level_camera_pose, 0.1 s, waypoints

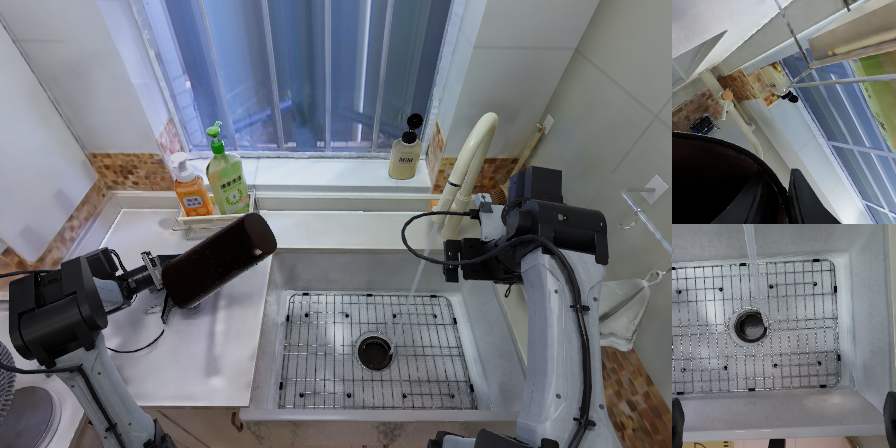R 251 499 349, -2 91 42, 100 3 -2, 98. L -367 703 517, 79 8 61, -49 -50 71, 13. Camera 801, 1 74 67, 100 -1 0
R563625337498591542600503498098 L408676379579508561451450571013

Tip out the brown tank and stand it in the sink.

L409670379582505557453448571000
